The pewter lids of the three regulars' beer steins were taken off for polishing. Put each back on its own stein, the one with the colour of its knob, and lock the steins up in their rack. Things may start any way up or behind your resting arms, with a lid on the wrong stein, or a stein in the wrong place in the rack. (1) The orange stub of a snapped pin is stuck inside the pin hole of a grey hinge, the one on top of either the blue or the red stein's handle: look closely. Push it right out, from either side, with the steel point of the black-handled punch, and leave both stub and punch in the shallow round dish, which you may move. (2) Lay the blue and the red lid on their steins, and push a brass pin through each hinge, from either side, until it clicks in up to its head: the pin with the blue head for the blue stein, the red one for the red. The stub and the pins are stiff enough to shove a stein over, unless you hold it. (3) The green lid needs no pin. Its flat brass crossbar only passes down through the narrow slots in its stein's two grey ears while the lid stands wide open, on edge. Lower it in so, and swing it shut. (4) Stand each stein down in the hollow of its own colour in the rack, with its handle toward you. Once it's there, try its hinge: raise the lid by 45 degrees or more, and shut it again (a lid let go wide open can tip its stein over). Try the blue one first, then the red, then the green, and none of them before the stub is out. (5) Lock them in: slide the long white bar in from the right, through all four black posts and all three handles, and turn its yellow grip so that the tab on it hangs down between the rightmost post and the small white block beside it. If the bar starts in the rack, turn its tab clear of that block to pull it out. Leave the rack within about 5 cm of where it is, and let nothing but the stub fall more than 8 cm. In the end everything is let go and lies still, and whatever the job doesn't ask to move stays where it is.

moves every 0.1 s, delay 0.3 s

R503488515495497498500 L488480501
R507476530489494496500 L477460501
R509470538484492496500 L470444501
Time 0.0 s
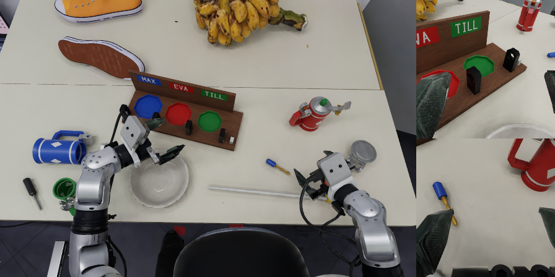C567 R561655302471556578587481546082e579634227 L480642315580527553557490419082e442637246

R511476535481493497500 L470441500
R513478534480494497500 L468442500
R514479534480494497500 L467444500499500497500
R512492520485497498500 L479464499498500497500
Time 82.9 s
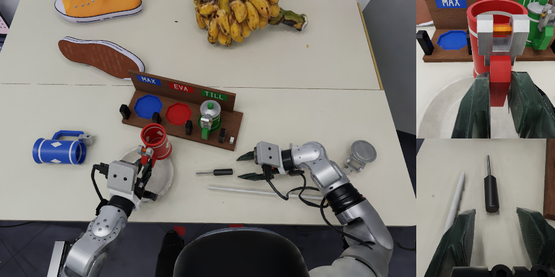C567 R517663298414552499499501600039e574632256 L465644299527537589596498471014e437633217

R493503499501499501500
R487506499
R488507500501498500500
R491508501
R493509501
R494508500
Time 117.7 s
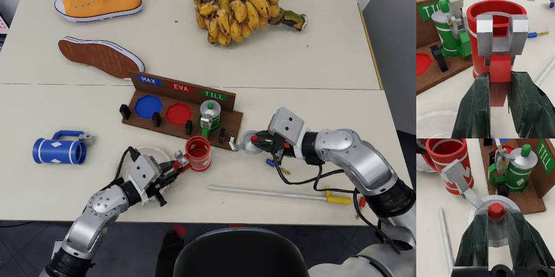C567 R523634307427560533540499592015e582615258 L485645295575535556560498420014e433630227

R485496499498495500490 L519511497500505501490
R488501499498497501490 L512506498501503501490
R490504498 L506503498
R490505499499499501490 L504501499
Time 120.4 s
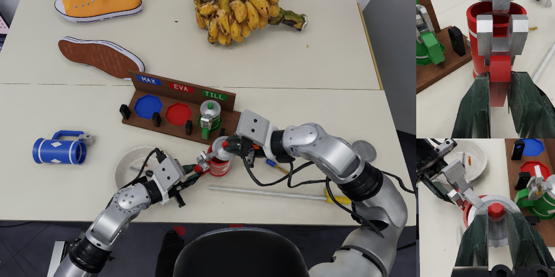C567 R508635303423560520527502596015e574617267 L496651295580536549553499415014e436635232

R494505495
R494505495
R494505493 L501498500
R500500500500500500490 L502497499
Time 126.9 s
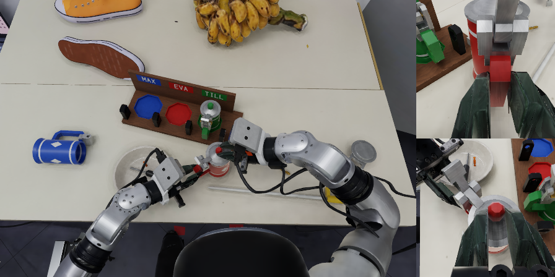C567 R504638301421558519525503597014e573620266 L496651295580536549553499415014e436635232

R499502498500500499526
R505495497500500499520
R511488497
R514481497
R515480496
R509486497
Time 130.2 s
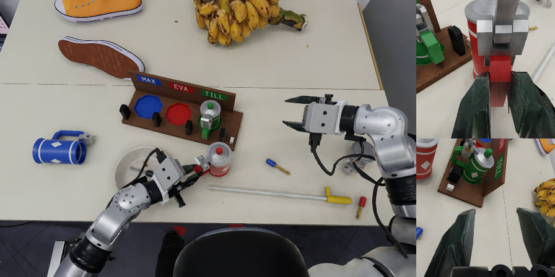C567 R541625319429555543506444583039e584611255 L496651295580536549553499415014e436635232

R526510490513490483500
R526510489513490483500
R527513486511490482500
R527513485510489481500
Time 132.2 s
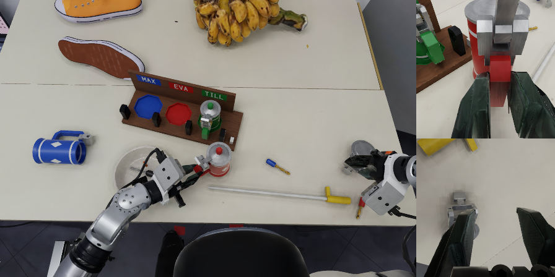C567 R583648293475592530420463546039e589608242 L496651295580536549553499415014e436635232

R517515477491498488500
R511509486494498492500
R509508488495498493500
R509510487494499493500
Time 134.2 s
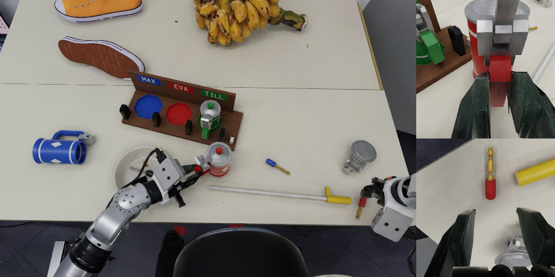C567 R595658278504599510410499544039e589607236 L496651295580536549553499415014e436635232

hold
R501509500
R502516501
R504516500
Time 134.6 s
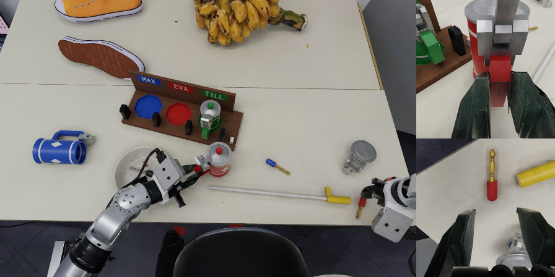C567 R595658278504599510410500544039e589607236 L496651295580536549553499415014e436635232

R504515498
R504514498500501500500
R503513500e500502501
R503509500e500496501
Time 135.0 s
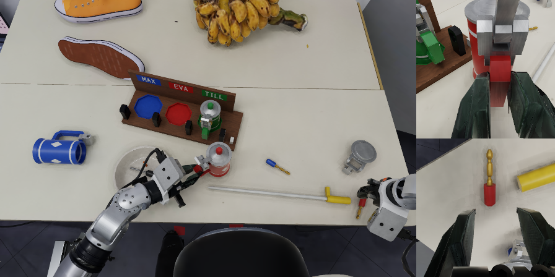C567 R595663279504599510410499544039e589610237 L496651295580536549553499415014e436635232

R504508500
R501509500
R502509500
R502509500
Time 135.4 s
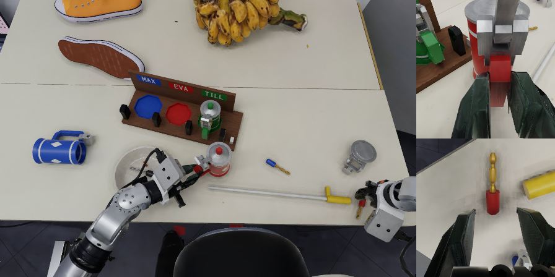C567 R595666279502599511411497545039e589612237 L496651295580536549553499415014e436635232

R502506501
R502503500e500496501
R501502499499500499460e501495501
R502502499499500499460
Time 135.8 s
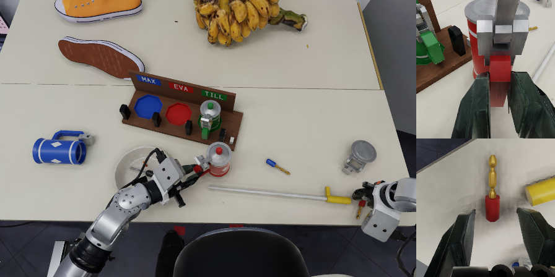C567 R595668279503599511410497545039e589613237 L496651295580536549553499415014e436635232

R500502500500500500475
R500501500500500500488
R501500500500500499488
R501500499500500499488
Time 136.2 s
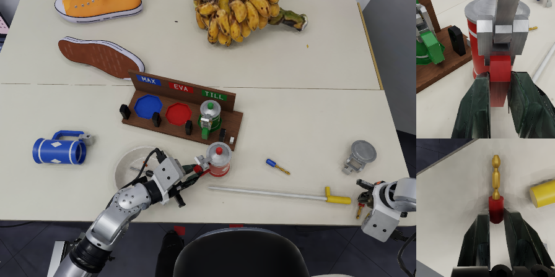C567 R596669279503599511411498545012e589612237 L496651295580536549553499415014e436635232

hold
hold
hold
hold
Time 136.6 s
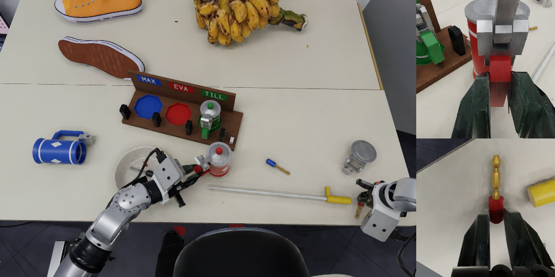C567 R596669279503599511411498545012e589612237 L496651295580536549553499415014e436635232

R501486499500502500490
R501472499501504500490
R498474500504511502490
R496483502507517503490
R497490502509521503490
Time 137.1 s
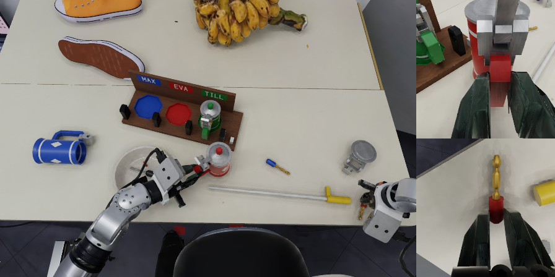C567 R598665277506599509412502547012e589609236 L496651295580536549553499415014e436635232

R499490505511522502490
R499491505511523502490
R501492504510523502490
R501493502509523502490
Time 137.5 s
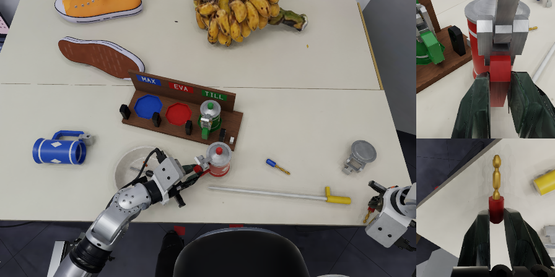C567 R598663275507599511422499563012e590606231 L496651295580536549553499415014e436635232

R502494500507523502490
R502495500506524502490
R503495500505524502490
R503497499503524503490e499499494
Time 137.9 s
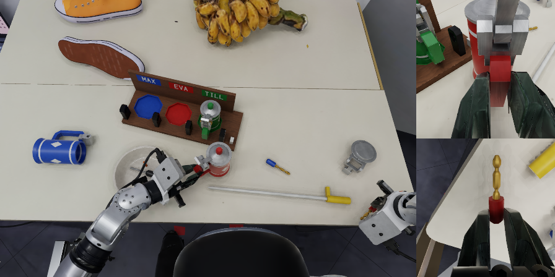C567 R599661274510598518445491583012e589609224 L496651295580536549553499415014e436635232

R504498498502524503490e499496496
R504498498501524503490
R503499500502524504490
R503500499501524504490
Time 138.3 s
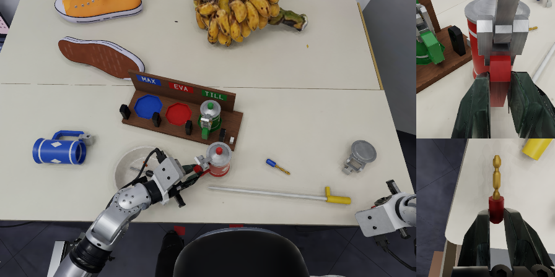C567 R600660273514598517471487595012e588610221 L496651295580536549553499415014e436635232

R503501499500524504490
R503501498499524505490e502491507
R503501498499524505490e503488509
R504501500499525505490
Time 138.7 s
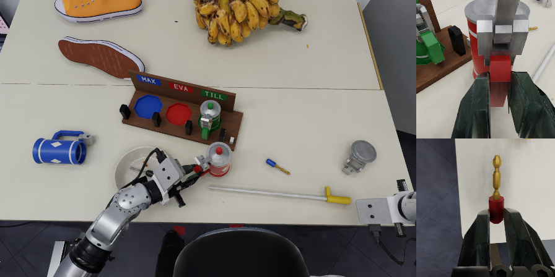C567 R602660274515598514499486599012e589610222 L496651295580536549553499415014e436635232

R504502501499526505490
R505502500498525504490
R505503498498525504490
R505503499498525503490e501491514
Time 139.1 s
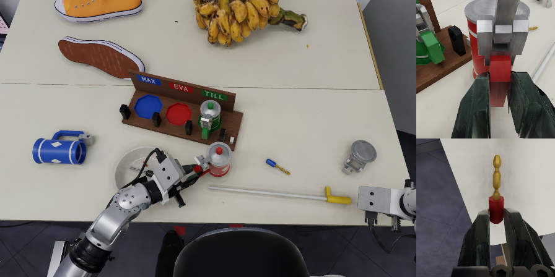C567 R602660274514599508527488596012e589607225 L496651295580536549553499415014e436635232

R505502500498525503490e501489516
R505503501498525503490
R504504501499526504490
R505504501498526503490
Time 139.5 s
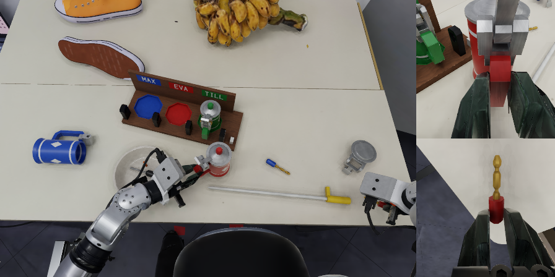C567 R604660275512599502552492585012e590606231 L496651295580536549553499415014e436635232

R506504500497526502490
R506504501496525501490
R505506500495525501490
R505506500495525501490
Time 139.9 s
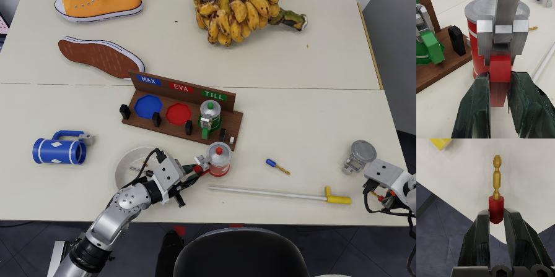C567 R604660278508600500575494566012e589606237 L496651295580536549553499415014e436635232

R507505500495525500490e496504521
R507509500496522499490e496504519
R505513498496518500490
R504514497497514500490
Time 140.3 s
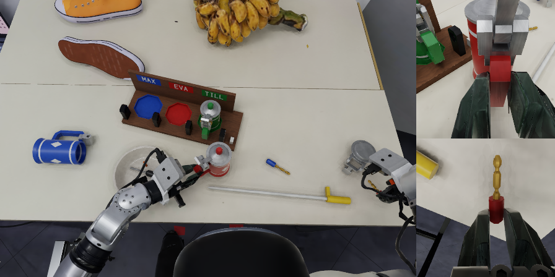C567 R605661281504600495590499543012e588609244 L496651295580536549553499415014e436635232

R504507499499509499490
R504505500500504498490
R503505501
R502507502
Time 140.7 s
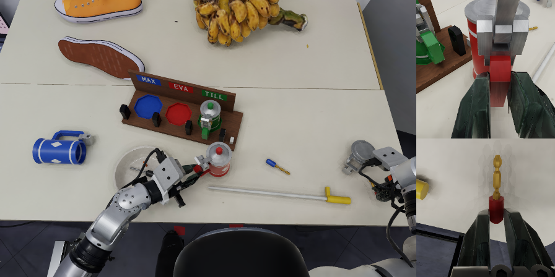C567 R605666281501600491596502526012e587611248 L496651295580536549553499415014e436635232

R503507502
R503506502
R503503501e500497503
R503501501e500496502
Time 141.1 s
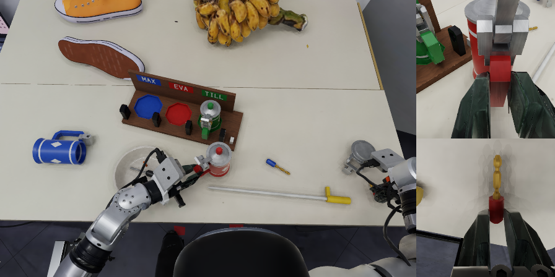C567 R605668281501600491597501525012e586612249 L496651295580536549553499415014e436635232

R500500501500501501526
R501499501500500500526
R501499502500500500519
hold
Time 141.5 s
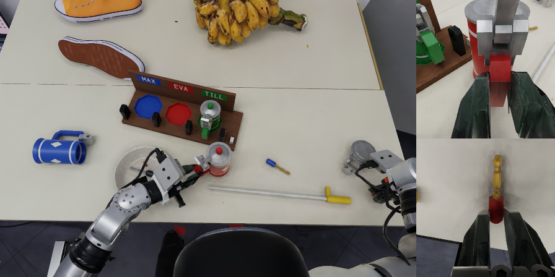C567 R606669281502600491597500525017e586612249 L496651295580536549553499415014e436635232

R501499502
hold
hold
hold
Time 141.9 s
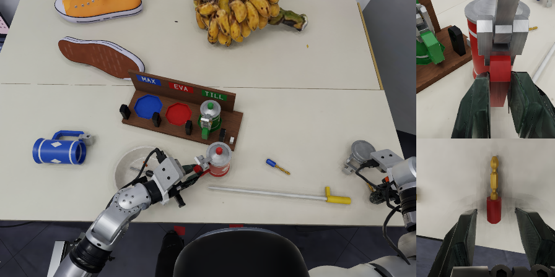C567 R606669281502600491597500525036e586612250 L496651295580536549553499415014e436635232

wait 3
R501497500509500501500
R500494500517500503500
R496490505524499506500
R493486514528499507500
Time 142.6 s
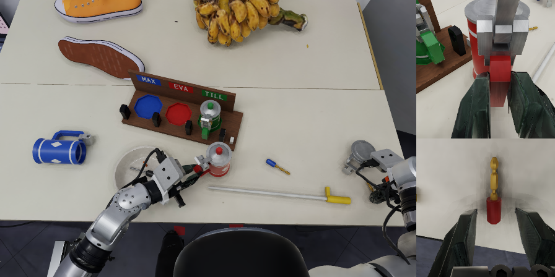C567 R607669280503600492597499525036e587612247 L496651295580536549553499415014e436635232

R494485516530499507500
R496485516530498506500
R497486515531498505500
R499487512530499504500
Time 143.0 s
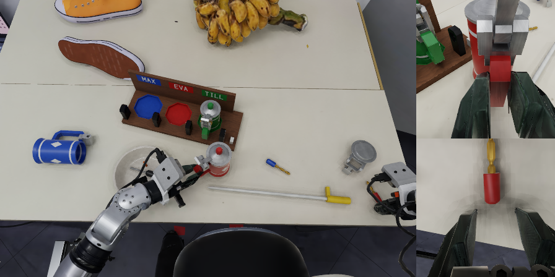C567 R608669276497599511597501523036e589610236 L496651295580536549553499415014e436635232

R500488508529499503500
R501489506527499503500
R502490502526498503500
R503492499525499503500
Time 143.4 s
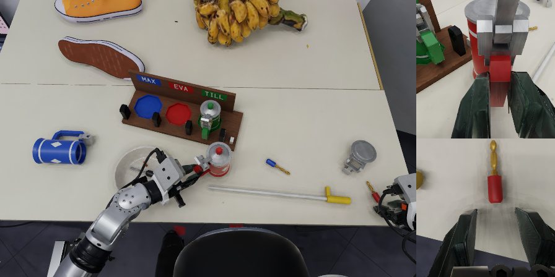C567 R606667278488588545597502522036e587615222 L496651295580536549553499415014e436635232

R504493496524500502500
R503494495523500502500
R503494496515499501500
R503495497507499500500
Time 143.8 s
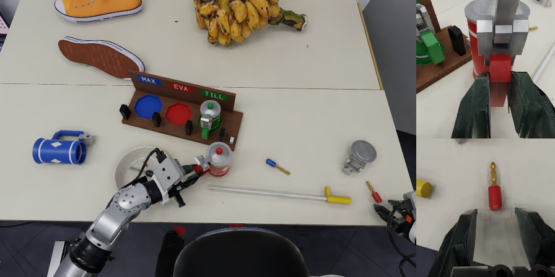C567 R606666278482569570597502523036e583622215 L496651295580536549553499415014e436635232

R502495498
R501496499
R501496499
R501496499
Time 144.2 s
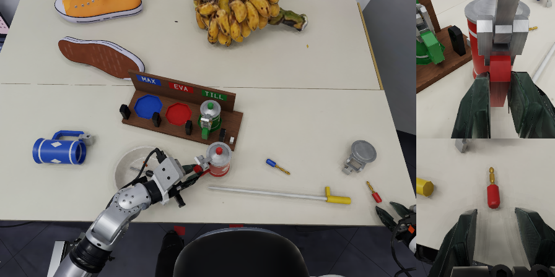C567 R607666277481560577597501524036e581626213 L496651295580536549553499415014e436635232

R500497499
R500497500
R500498500
hold
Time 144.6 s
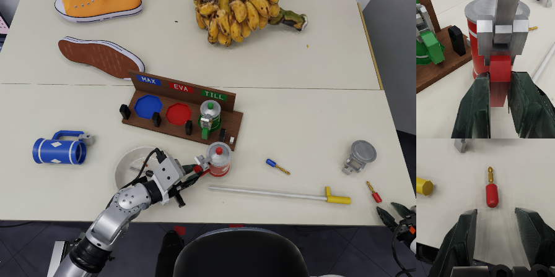C567 R607665277481560578597500524036e581626213 L496651295580536549553499415014e436635232

hold
hold
hold
R498503504
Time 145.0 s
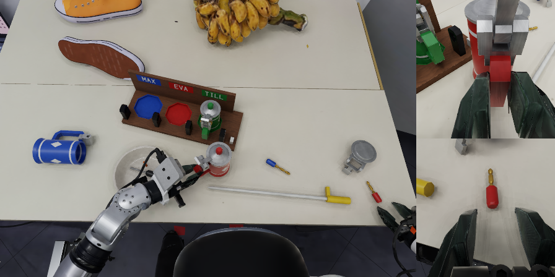C567 R607665277481560578597500524036e581626213 L496651295580536549553499415014e436635232

R497506508
R496508510
R497509507
R498510505
R499510504
R499510505
R499509504
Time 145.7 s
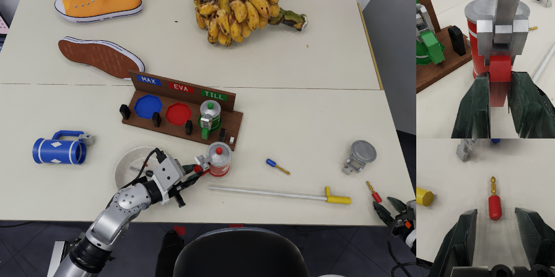C567 R606666280480558579597500525036e581627214 L496651295580536549553499415014e436635232

R499508502
R499506500
R500505499499500500463
R500505499499500500463
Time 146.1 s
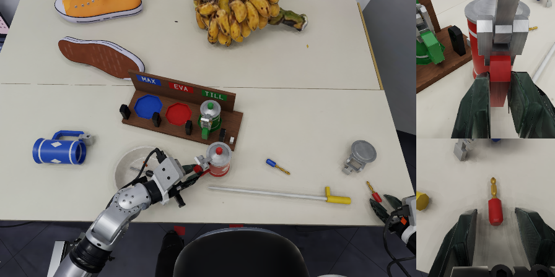C567 R605667282480559578597500525036e581628216 L496651295580536549553499415014e436635232

R500504499499500500478
R499504499499500500488
R499504499499500500488
R499503499499500500488
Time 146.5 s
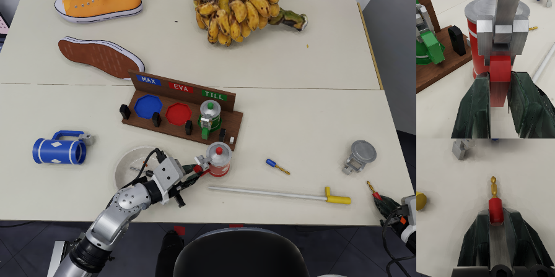C567 R606668282481559578597500524012e581628216 L496651295580536549553499415014e436635232

R499503499
R499503498
R499503498
R499503499
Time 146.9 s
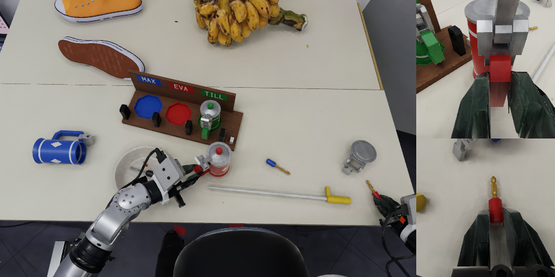C567 R605668283480559579597499525012e581628216 L496651295580536549553499415014e437635234

R499503499
R499503498
R499503498
R500502498
R498487500500500501490 L507481507500498500490
R496471502501499501490 L515462513500495499490
R482469506502496503490 L520456514499494498490
R469470515506493505490 L519466511497494499490
R461477516506491507490 L516474511496494501490
R473484510505494505490 L510485507496496501490
R474485510503494504490 L513495510497495500490
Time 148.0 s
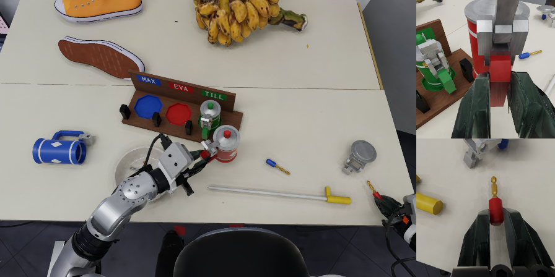C567 R600662283475559577596503529012e581626213 L502637301577533555558501419014e439634243

R470484512501493505490 L518499517497492500490
R462482514500491506490 L525497522498491500490
R471485511500493504490 L517502516497493502490
R470485512499493504490 L514515514498494502490
